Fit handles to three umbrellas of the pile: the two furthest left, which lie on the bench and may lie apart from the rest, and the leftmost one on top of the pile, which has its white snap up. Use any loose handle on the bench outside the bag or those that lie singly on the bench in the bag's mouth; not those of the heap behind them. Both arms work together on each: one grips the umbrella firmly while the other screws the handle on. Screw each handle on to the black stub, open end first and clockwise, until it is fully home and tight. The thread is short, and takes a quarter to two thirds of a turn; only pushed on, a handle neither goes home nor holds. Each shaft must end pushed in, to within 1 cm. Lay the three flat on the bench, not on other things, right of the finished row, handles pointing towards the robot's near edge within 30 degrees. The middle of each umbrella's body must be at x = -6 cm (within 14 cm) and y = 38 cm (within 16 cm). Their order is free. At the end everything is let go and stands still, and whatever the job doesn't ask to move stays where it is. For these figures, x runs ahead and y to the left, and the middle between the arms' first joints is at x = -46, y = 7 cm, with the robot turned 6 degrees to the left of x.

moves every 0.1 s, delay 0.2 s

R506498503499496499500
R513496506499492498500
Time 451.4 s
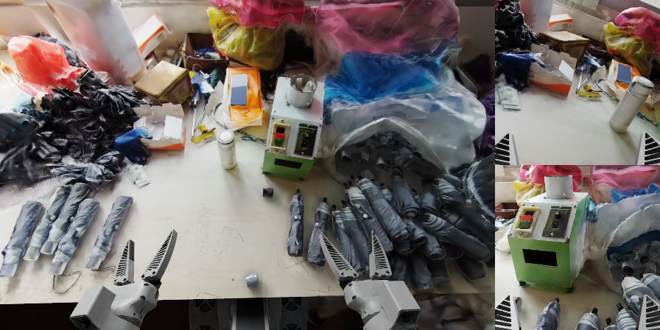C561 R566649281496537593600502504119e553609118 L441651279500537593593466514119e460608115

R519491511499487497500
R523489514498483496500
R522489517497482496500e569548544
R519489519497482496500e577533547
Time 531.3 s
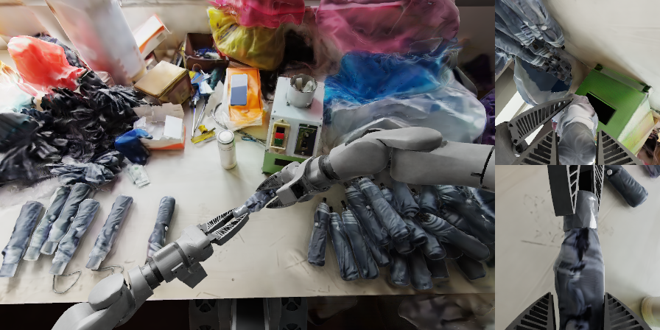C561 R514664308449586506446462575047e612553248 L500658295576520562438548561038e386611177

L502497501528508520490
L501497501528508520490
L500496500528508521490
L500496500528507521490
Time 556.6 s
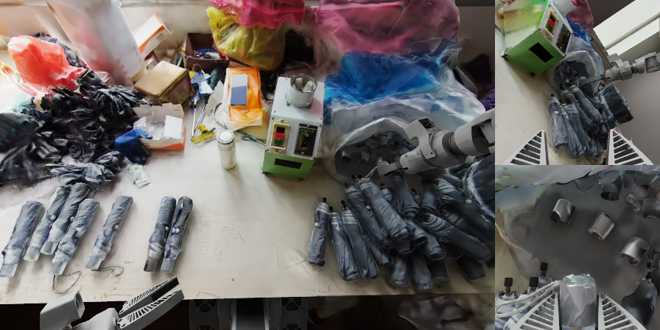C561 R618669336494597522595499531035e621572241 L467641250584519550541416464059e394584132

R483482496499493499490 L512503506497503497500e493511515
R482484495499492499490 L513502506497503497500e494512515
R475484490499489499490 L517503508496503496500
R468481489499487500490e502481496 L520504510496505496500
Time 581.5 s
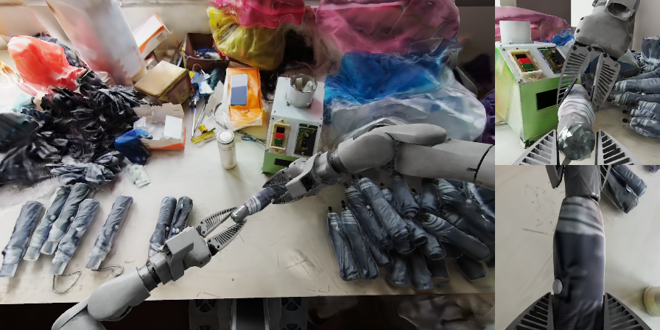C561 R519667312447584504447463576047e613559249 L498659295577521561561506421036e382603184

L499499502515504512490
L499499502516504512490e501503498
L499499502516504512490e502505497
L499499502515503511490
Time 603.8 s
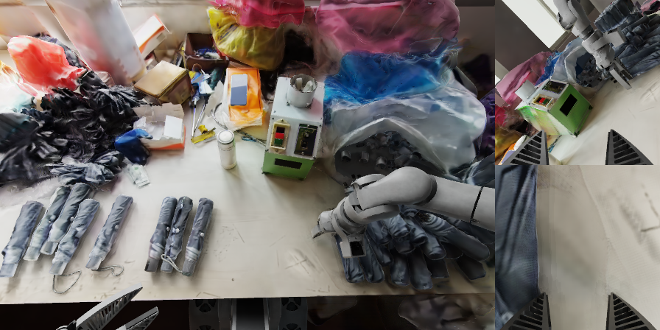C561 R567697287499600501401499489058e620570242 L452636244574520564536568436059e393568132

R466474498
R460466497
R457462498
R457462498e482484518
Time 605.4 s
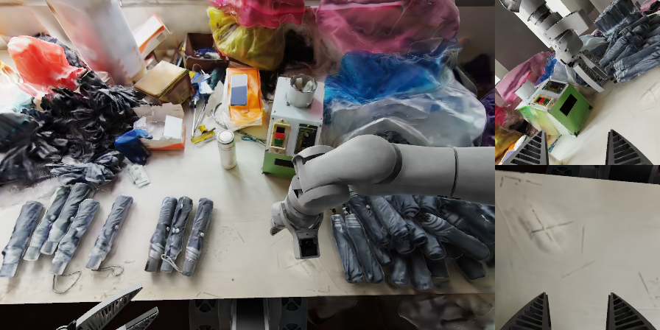C561 R529666283499600502401499489058e604553255 L452636244574520564536568436059e393568132

hold
hold
hold
hold
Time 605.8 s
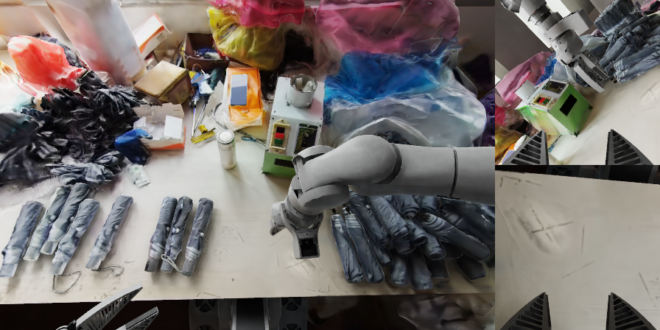C561 R529666283499600502401499489058e604553255 L452636244574520564536568436059e393568132

hold
hold
hold
hold
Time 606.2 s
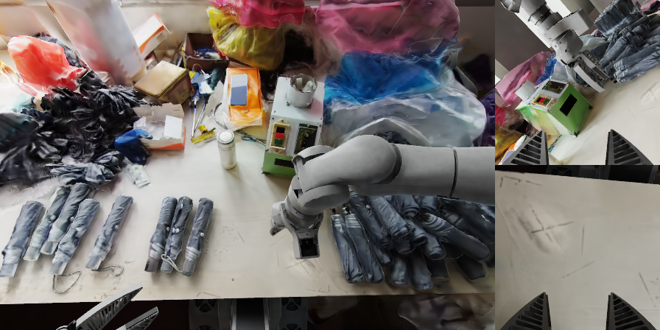C561 R529666283499600501401499489058e604553255 L452636244574520564536568436059e393568132

hold
hold
hold
hold
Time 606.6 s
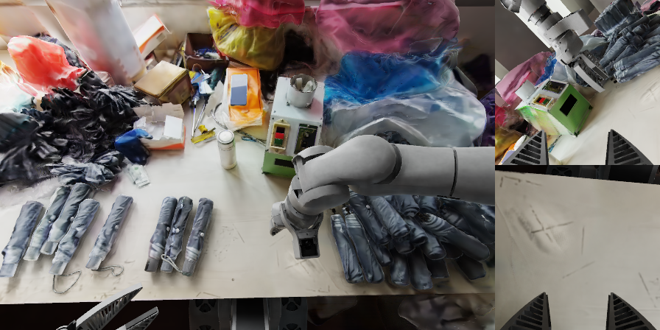C561 R529666283499600501401499489058e604553255 L452636244574520564536568436059e393568132

done
